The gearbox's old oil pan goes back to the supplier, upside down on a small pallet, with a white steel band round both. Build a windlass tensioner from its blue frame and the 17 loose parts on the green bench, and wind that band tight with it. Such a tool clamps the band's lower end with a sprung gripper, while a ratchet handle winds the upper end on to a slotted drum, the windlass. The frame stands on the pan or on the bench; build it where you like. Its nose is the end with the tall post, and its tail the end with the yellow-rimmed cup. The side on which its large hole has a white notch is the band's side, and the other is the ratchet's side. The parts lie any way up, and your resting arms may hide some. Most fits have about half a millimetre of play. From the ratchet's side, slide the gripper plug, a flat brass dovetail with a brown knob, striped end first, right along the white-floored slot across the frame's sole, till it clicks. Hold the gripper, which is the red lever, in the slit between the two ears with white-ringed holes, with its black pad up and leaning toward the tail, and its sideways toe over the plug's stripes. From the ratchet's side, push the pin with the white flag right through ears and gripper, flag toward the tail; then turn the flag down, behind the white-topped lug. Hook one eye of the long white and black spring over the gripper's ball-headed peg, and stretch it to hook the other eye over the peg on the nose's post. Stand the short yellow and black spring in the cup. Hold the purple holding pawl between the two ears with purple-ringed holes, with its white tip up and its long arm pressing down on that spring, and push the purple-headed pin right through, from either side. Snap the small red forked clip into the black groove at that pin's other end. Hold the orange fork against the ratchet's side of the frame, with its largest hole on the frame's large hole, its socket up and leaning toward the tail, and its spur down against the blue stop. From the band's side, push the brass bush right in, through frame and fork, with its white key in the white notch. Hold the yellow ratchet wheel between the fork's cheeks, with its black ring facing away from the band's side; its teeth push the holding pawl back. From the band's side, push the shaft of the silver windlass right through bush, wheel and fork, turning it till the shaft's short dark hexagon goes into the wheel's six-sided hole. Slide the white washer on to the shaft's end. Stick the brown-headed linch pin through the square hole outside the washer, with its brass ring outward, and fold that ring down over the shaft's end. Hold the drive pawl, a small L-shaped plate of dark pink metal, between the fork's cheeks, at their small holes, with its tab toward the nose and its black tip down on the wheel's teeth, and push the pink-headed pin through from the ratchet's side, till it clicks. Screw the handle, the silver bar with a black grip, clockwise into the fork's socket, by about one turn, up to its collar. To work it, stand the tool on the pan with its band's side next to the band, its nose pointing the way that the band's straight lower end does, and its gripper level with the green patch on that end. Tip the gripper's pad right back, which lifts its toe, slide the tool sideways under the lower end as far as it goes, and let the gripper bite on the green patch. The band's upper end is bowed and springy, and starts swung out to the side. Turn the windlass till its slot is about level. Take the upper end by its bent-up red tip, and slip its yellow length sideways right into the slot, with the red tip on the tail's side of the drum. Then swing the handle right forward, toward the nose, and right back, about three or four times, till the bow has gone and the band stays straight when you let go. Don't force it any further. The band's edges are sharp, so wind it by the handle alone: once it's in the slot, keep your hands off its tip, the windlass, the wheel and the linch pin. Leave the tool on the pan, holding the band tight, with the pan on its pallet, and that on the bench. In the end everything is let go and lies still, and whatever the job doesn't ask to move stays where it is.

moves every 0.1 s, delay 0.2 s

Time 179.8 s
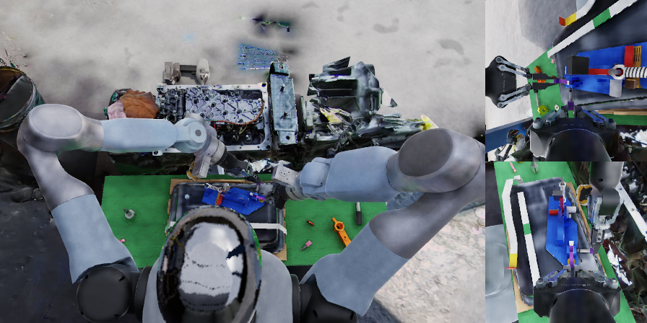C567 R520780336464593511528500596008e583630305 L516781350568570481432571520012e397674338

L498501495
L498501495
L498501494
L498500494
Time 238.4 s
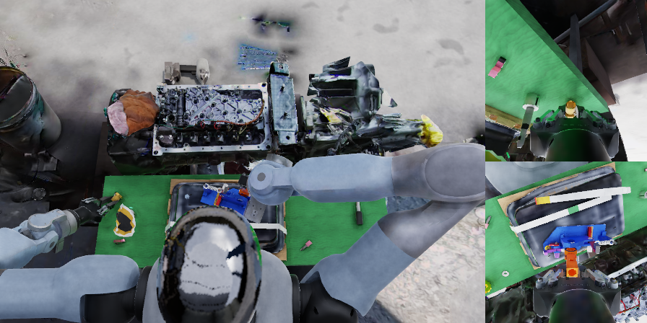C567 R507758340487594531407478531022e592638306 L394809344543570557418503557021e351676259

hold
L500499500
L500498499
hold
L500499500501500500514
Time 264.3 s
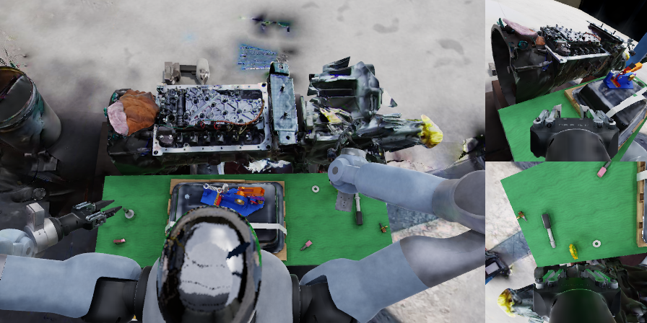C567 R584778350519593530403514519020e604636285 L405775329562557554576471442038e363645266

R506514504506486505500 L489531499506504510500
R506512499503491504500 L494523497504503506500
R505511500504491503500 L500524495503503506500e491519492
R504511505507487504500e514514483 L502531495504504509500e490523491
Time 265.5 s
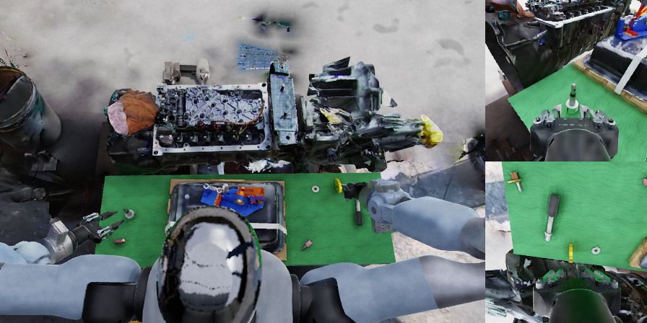C567 R588790353491586549402502480020e616647273 L404800326553564556573499432038e354664262

R500507502 L503507502
R500506502 L503505501
R500506501501499500500 L504505501
R499505502 L502505501501501501500
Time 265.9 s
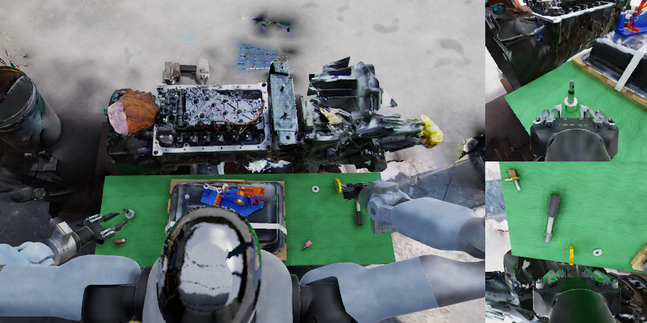C567 R588793354491586549402501479020e618650274 L405802327553564556573499432038e353667261

R499505501 L502506501
R499504501 L501505500
R500502500 L501503500
hold
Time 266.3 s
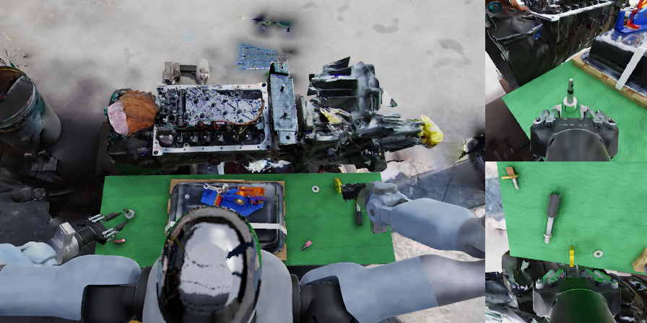C567 R588795354490586550402502479020e619652275 L405804327553564556572500431038e353669262

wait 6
R499505503500499501500 L503503503
R498509505 L505506506500502500500
R498510504 L506505508
R498506502 L503503506
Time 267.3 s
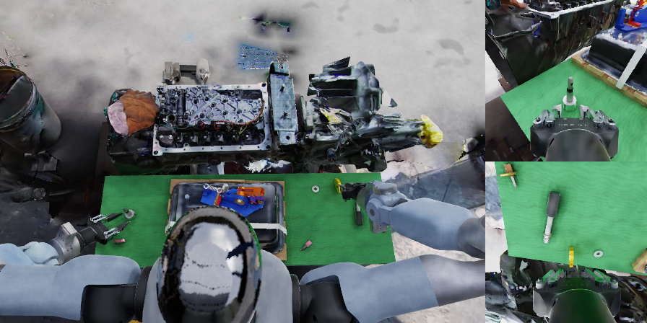C567 R587796355489586550403501478020e619654275 L406806328553564555572500430038e353671262

R499505501 L503502504
R500505502 L503503504
R500505502 L503502505
R500504502 L502501504
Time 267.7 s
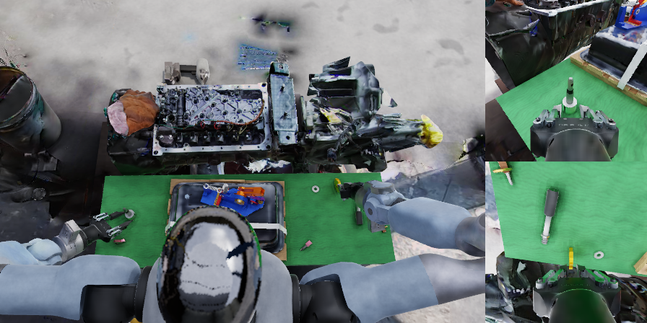C567 R587799356489586550403501478020e621657277 L408807329554564555571500430038e352673263

R500505501 L502502504
R500505501 L503503504
R500504501 L503502504
R500502501 L501500503
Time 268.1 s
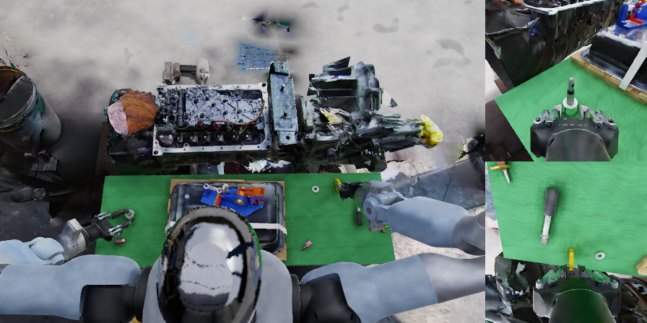C567 R587800357489586550403501478020e621658277 L409809330554564555571500430038e352675263

L500499502
R500501499499500500480 L500499501500501500462
R500501499499500500480 L500499501500501500462
R499500500500500500488 L500499501500500500472
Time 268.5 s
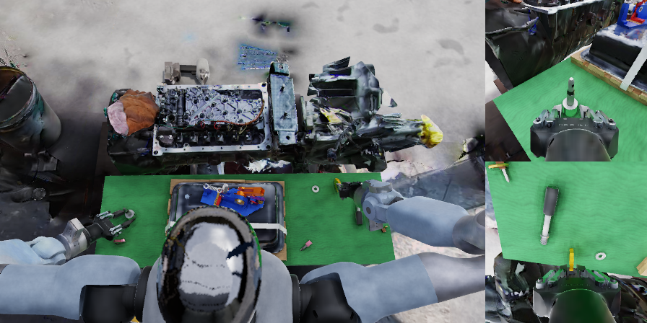C567 R587801357489586550403501478012e621659278 L409809331554564554571500430029e352675263

R499500500500500500493 L500499501500500500472
R499501500500500500493 L500499501500500500472
R499501500500500501493
hold
hold
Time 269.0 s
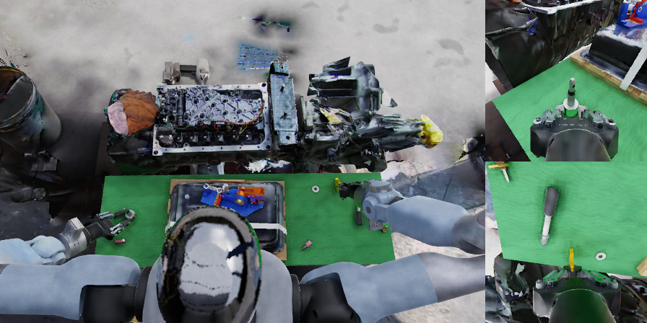C567 R587801358489586550403500478008e621659278 L409809331554564554571500429030e352675263

hold
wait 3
R500496499 L501495500
R500492499 L500491500
R499487500 L500487500
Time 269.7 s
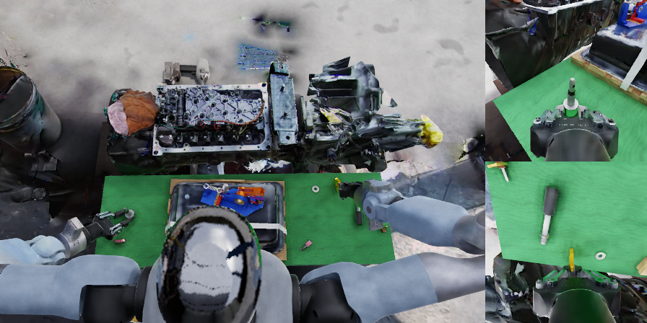C567 R587800357489586550402500478008e621658277 L409808331554564554571500429030e352674263

R498485499 L501485500
R498485499 L501490500512514512490
R497486499 L501496500523527522490
R497491499 L501498501517519514490
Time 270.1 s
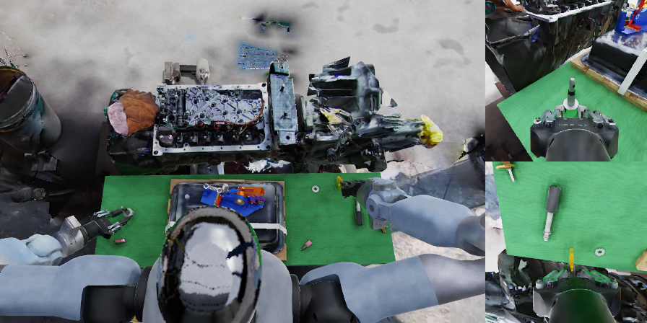C567 R587795357489586550402500478008e620655276 L408804331554565554564510424030e353671262

R498496499 L500499501518520516490
R498499499 L499501500525529525490
R498499499 L499501501529533527490
R498499500 L500499501529533526490
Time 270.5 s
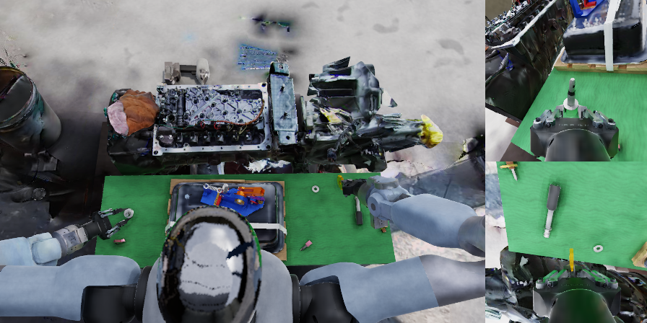C567 R587793357489586550402500478008e619652275 L409803331554565554522551417030e353670261

R498500500 L499501500529532527490
R498500500 L500501500529533527490
L501500499528533527490
L500500500529533527490e501498507
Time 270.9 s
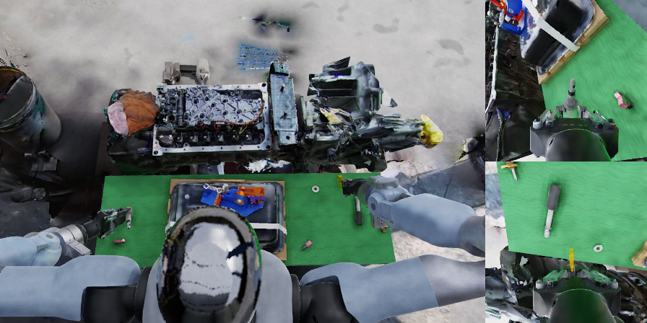C567 R587793357489586550403500478008e619652275 L409803331554564554459576450030e353670261

L501499500529534527490e501497508
L501501498528534527490
L499501499528533527490
L499501499528533527490
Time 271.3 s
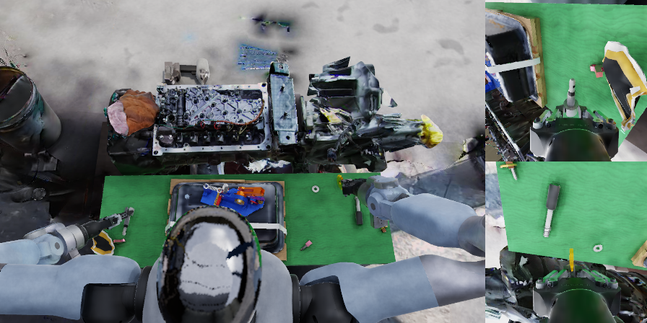C567 R587793357488586550402500478008e619652275 L409803331555564554419557513030e353670263

L499500499529533527490
L500500500529533527490
L500504499515519516490
L500507499502504505490
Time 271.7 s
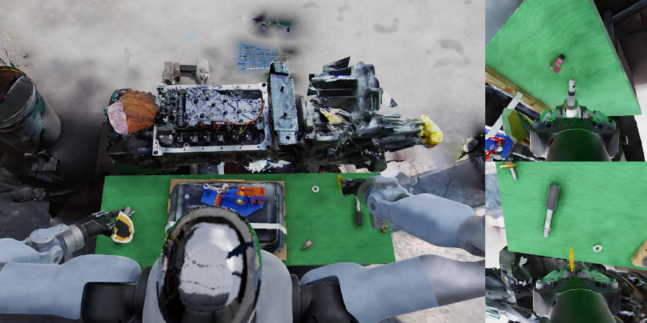C567 R587793357488586550403500478008e619652275 L408803331554565554427505568030e353670264

L501509498
L502506498
L501505498499500501490
L499506498
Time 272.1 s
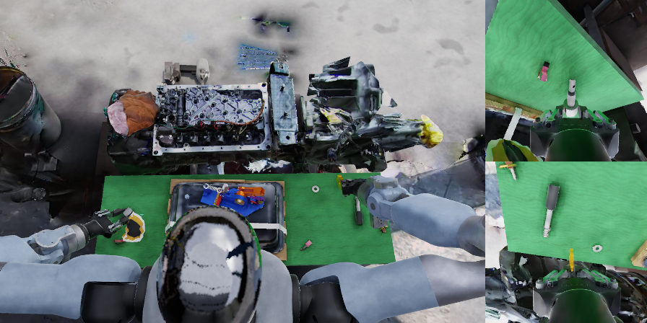C567 R587793357488586550403500478008e619652275 L409805331554566553429500571030e353670264

L501506498498501501490
L501506498
L500506499499500501490
L500505499
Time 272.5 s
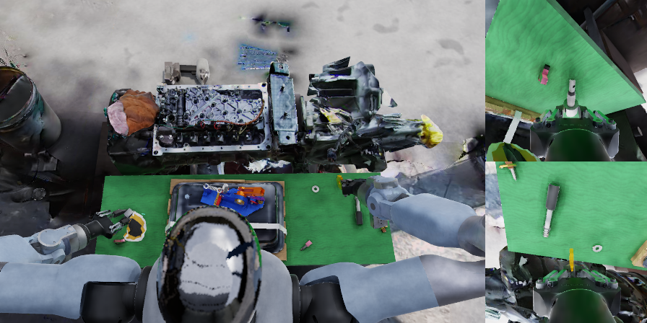C567 R587793357488586550403500478008e619652275 L409807331553568552430500571030e352671264

L500503498
L501501498
L501501498
L501502498
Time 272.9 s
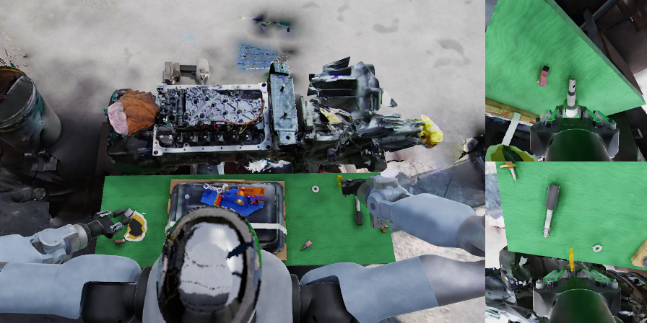C567 R587793357488586550403500478008e619652275 L408808331552568552429500571030e352672264

L500502498
L500501498
L500501498
L501502498
L501502498
L500501498
L500501498
L500502498
L500502498
L500501498
L500501498
L501502498
L501502498
L500501498
L500501498
L500502498
L500502498
L500501498
L500501498
L500502498
L500502498
L500501498
L500502499
L500503499
L500503499
L500502499
L500502499500500500516
L500502498500500500516
L500501498500500500513
L500501498499500500505
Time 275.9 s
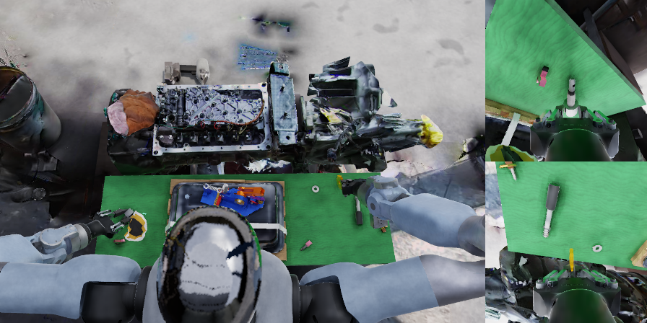C567 R587793357488586550403500478008e619652275 L408808332552568552429500571040e352672264

L500502498
L500501498
hold
L500500499496500505500
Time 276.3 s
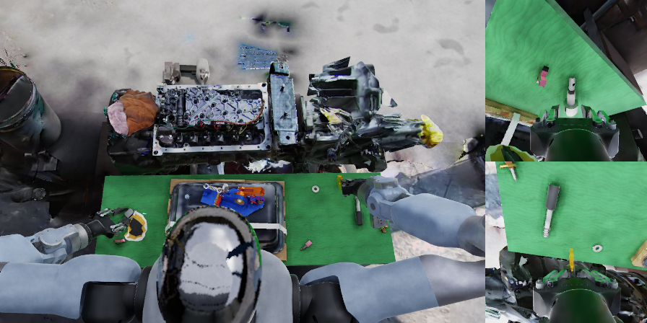C567 R587793357488586550403500478008e619652275 L408808331552568552429500571044e352672264

L500500499491500510500
L504495502491500510500
L505494503491501510500
L505495502491501510500
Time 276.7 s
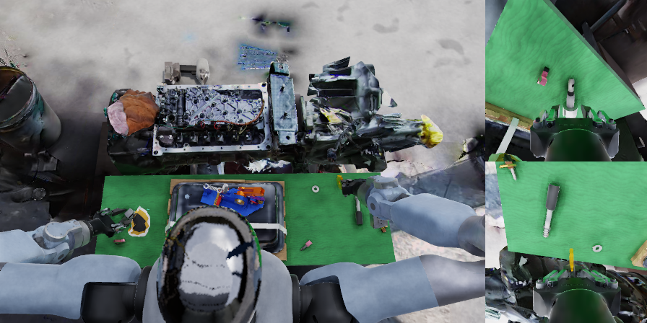C567 R587793357488586550403500478008e619652275 L407809331543579544429500570044e353669263

L505493503491501510500
L505495502491500510500
L505496504491500510500
L506498503491501510500
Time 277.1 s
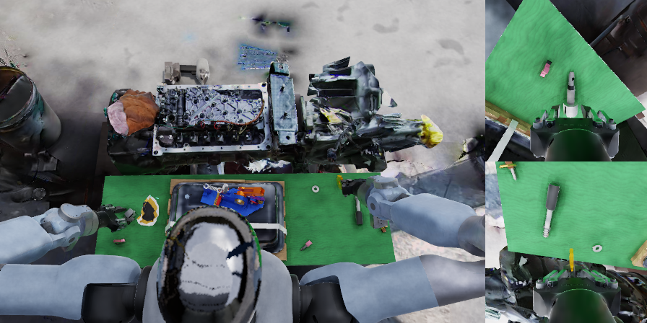C567 R587793357488586550403500478008e619652275 L407808331529590531429499570044e353669262

L505498505491501510500
L505498504491500510500
L506497505492500510500
L506498504496501505500
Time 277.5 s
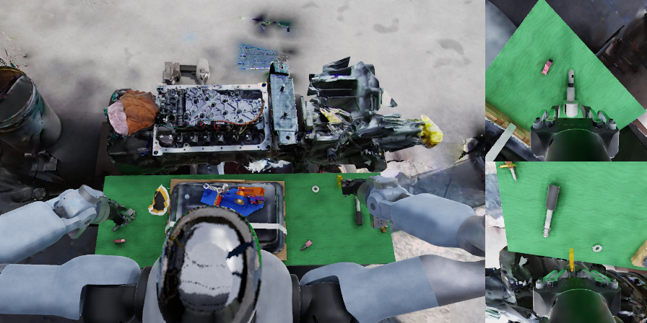C567 R587793357488586550403500478008e619652275 L407808330514598516429499570044e351677264

L504501501
L500502497
L498502498
L497502498
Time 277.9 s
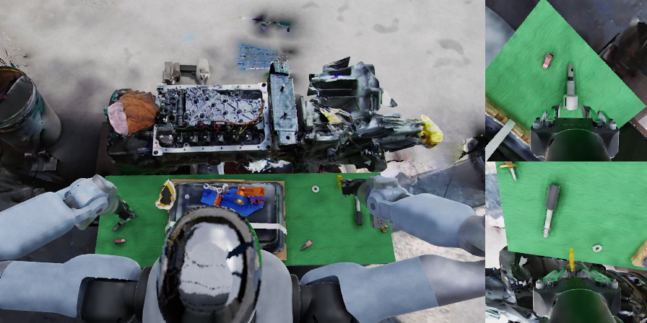C567 R587793357488586550403500478008e619652275 L409807332511599513430498571044e351682267

L498502498
L498501499
hold
L499501499
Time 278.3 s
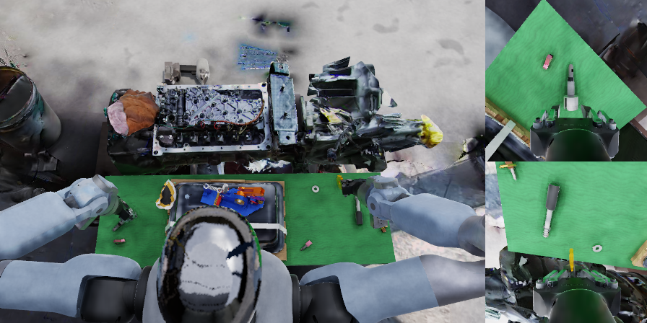C567 R587793357488586550403500478008e619652275 L409807332511599513430498571044e351682267

L499501499
L498501498
L498501498
L498501499
L499502499
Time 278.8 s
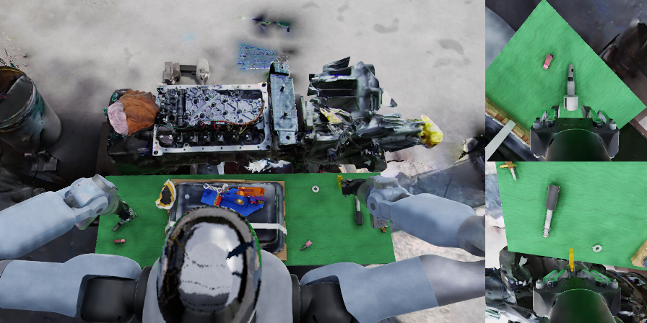C567 R587793357488586550403500478008e619652275 L409807332510599513430498571044e351682268

L499502499
L499501499
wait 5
L500504499499500500500
L500507500498500499500
L500505500
L499502500
L500501500499500500460
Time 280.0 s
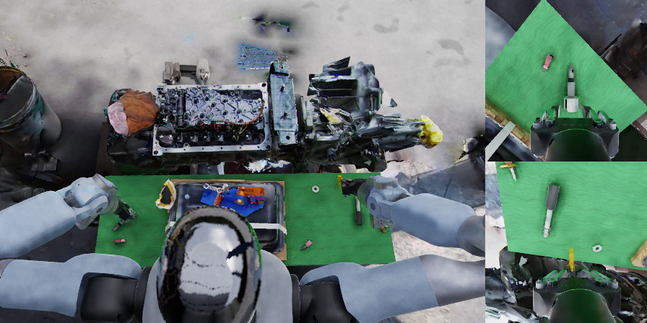C567 R587793357488586550403500478008e619652275 L409809332511599511430500571044e351683268

L500500499499500500460
L499500499500499500467
L500500499500500500472
L501500499500500500472e500503498
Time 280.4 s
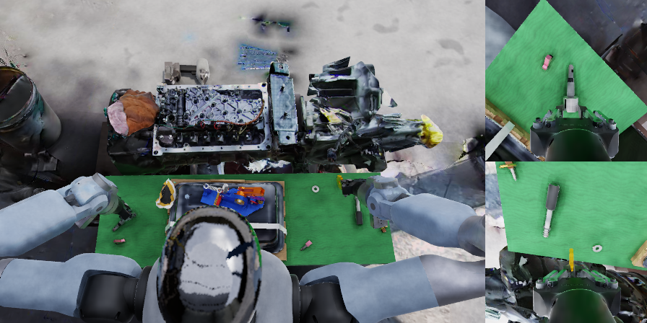C567 R587793357488586550403500478008e619652275 L409809332511599511429500571030e351683269

L501500499500500500472
hold
hold
hold
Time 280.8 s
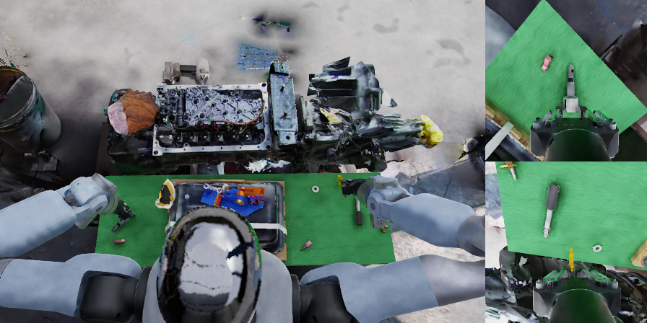C567 R587793357488586550403500478008e619652275 L408809332511599511429500571030e351681269

hold
R498500496499497498493 L501491500
R496501493499493496493 L501482500
R495502491499491495493 L503474500499496499490
R495503491499492496493 L506472499498492498490e511455511
R494502492499492496493 L508475498497487497490e512457511
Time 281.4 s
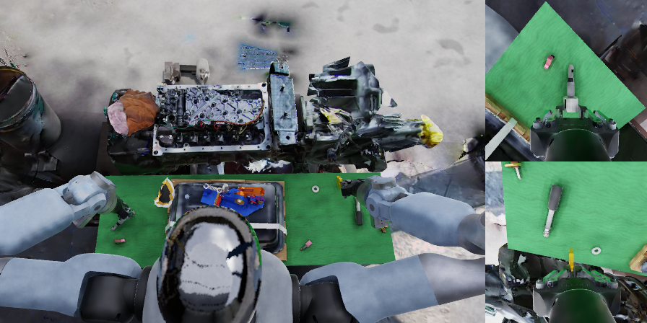C567 R586793355489587548405504470008e617650276 L410803331512599510427502569030e352675270

R494501491498492496493 L509479496496484496490
R494501491498492496493 L513481495496483495490
R494501492499491496493 L512480498496482496490e511472505
R493500491498491496493 L514481496495482496490e515466510
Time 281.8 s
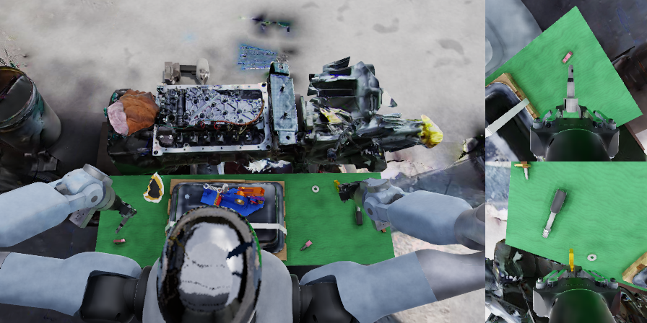C567 R584793353489588546409509459008e615647279 L414794330517598508414510550030e356662272

R493499492498492496493 L512482495495483497490
R492499493498492496493 L514483494495483496490
R492499493498492496493 L514482496495483496490e517469506
R491498494498491495493 L514483495495482496490e521466510
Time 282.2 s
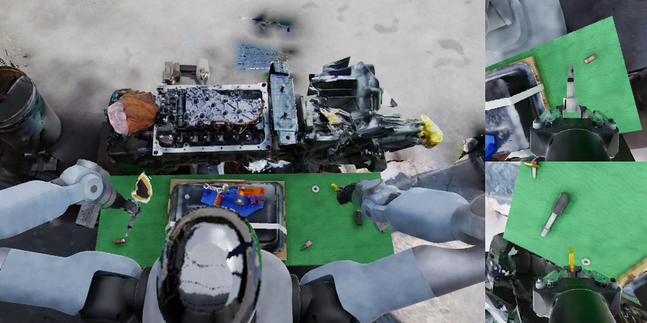C567 R581793349489590542415514448008e612644282 L420786328521598505405520524030e361651274

R491497494497491495493 L513485494494483497490
R490496495497492496493 L515486492493483497490
R490496495497492496493 L515485495494483497490
R489495495497492496493 L516485495494483497490
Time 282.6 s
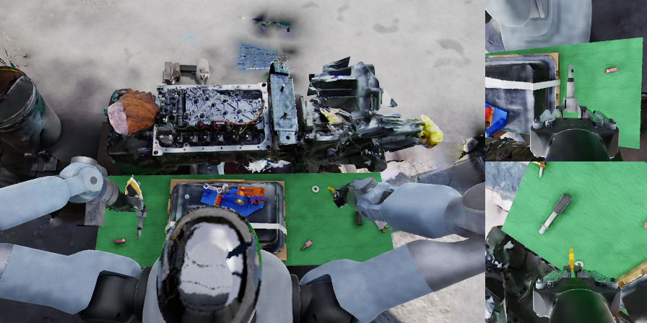C567 R578791347490592538423517438008e608640285 L426780325526596503404526495030e367641275

R488493496497492496493 L516486495494483497490e516481503
R487492497496492496493 L516487495493483497490e516482503
R487491498496492496493 L516488494492483497490
R485488500496492496493 L516489493492483497490
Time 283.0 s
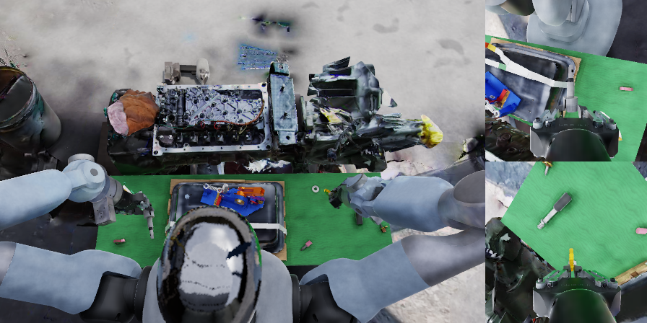C567 R574789345492594532432519429008e603636289 L433774323531595501410530468030e371635275

R482486500495493496493 L516490493493483497490
R481485503496493496493 L517490493492483498490
R481485503496493497493 L517490493492483498490
R480484503495494498493 L517491493492484498490
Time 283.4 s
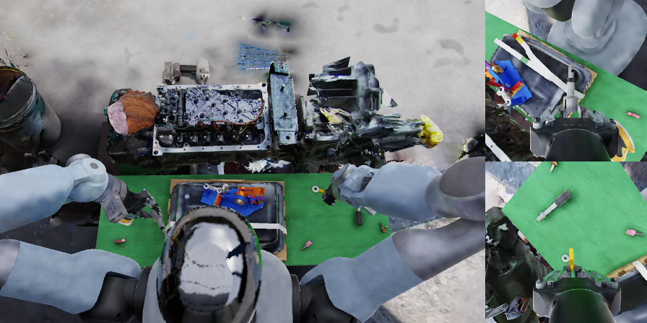C567 R568784345495597525441517421008e596631292 L440769320536593498424528442030e376631276

R480482506495496498493 L517492492491484497490
R481481509496496498493 L517492493491484498490
R481481510496496498493 L517493493491484498490
R481482510496497499493 L518494492490484498490
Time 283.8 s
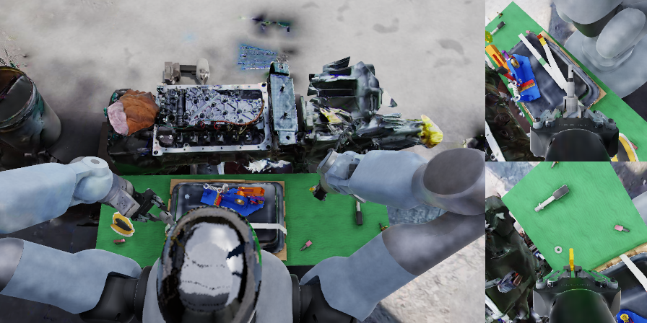C567 R559778345497599516447512416008e588626294 L448766318540591496442522422030e379628277

R480482511497498500493 L517495492490484498490
R480483510497498501493 L517496492490484499490
R480483510497498501493 L517496492490484499490
R480483510498499501493 L518497492489485499490
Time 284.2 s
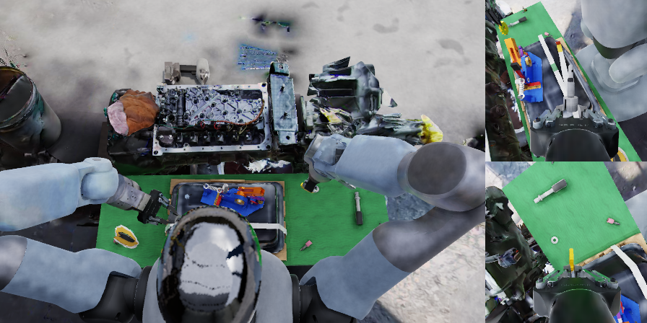C567 R551772347496599509450506414008e581622296 L455763316545589494464512407030e381626279

R478483510499499501493e476489502 L518497493489485498490
R478484509498499502493e475489502 L517498493489484498490e498504509
R479484509498499502493 L517498493489484499490
R478486509499499502493 L518499493489485499490
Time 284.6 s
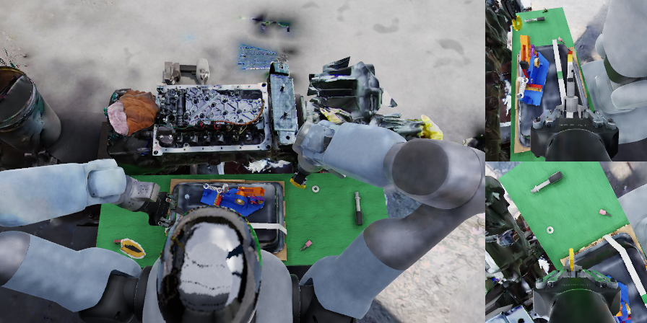C567 R542766348494600505451501413008e574619296 L462762313549587491488497401030e382627282

R476487508500498502493 L518500493489485499490
R476487506499499503493 L518501493488485499490
R476487506499499503493 L518501493488485499490
R475489506501498503493 L517502494488485499490
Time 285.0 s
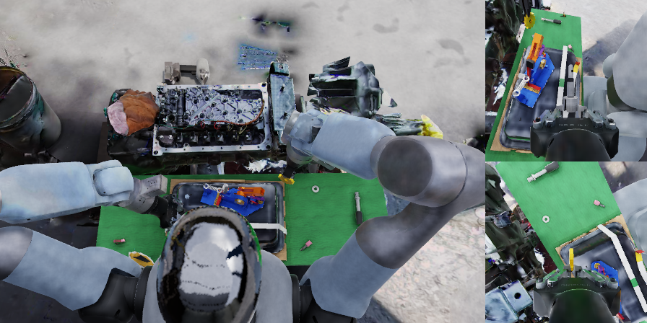C567 R532761350491600502453497412008e569617297 L469761311553584489511480403030e382628287

R474490504501498503493 L516502494488486500490
R474491502501498503493 L516503494487486500490
R474491502501497504493 L516504495487486500490
R474493501502497504493 L516505497487486500490
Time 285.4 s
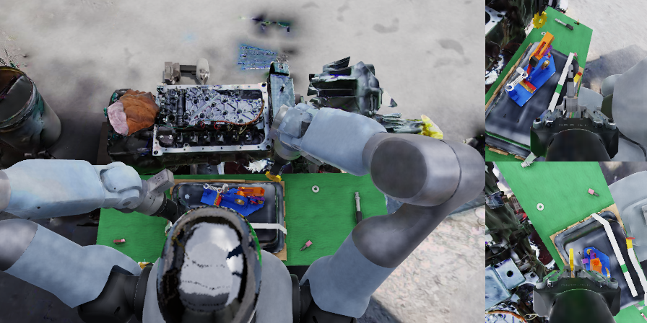C567 R522757350487599501455495411008e567617297 L476762309557581486532463413030e382631293

R473495500503497504493 L515505497487486500490e502511520
R473496497503496503493 L515506497487486500490e502512521
R473497495502495503493 L515507498487486500490
R474498495503495503493e502503504 L515508498486486500490
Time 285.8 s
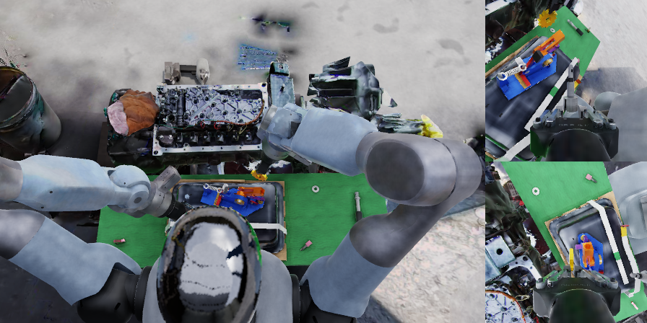C567 R511755350482598504459496409008e565617298 L483764308561578484549448430030e384634301

R474501494504495503493e505504505 L515509499486486501490
R474502490503495503493 L514509500486487501490
R475502490503495503493 L513509500487488500490
R484501494502497501493 L508507501492492500490
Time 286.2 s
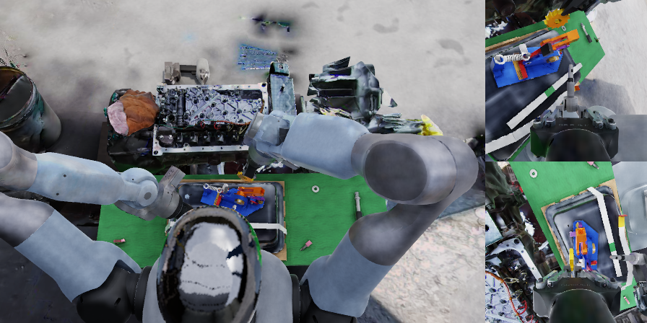C567 R501755347477597507466499406008e565617299 L489766307564574481561436454030e386638309

R492506494e508507508 L508508500492492501490
R496509495501499501493e512510510 L511509501489489501490
R497507494 L508507501492493501490
R498504495 L504507503497497500490
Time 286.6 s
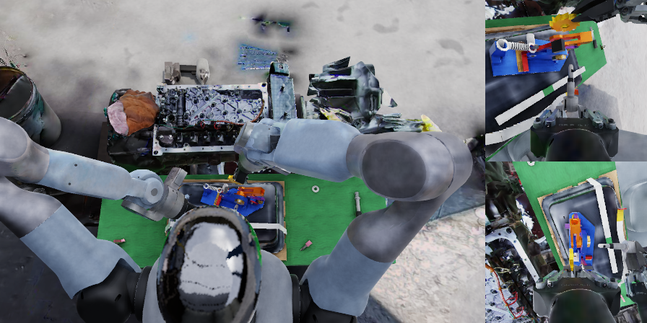C567 R497757345476597509469501405008e565618301 L493769307567572479567430473030e388642315

R498503498 L502508504e494514506
R498504497e505506506 L501508504499499500490e493515506
R498503498e507506506 L502506504
R498503498 L502505504499499500490
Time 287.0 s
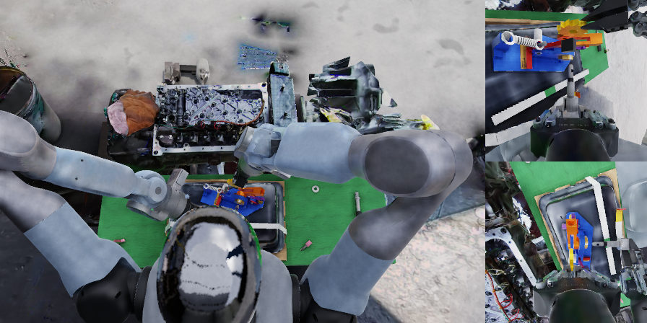C567 R496759344475596509469501405008e566620303 L493772308567571479567430477030e388646319

R498502499 L501505504
R499502499 L501505504e495510503
R499502498 L502505503499499500490e494512503
R499502499 L502503502
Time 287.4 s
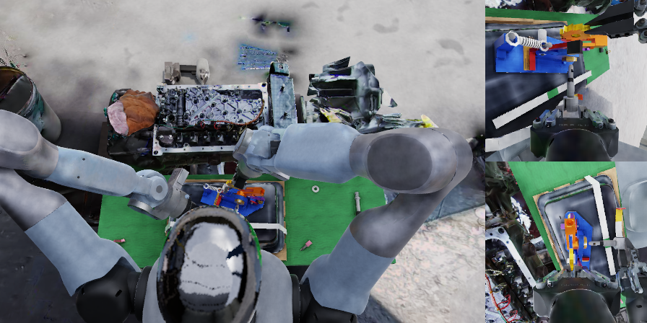C567 R496760343475596509469501405008e567621304 L493774309567571479568430478030e387649320

L501502502
Re504503502
Re504503502
hold
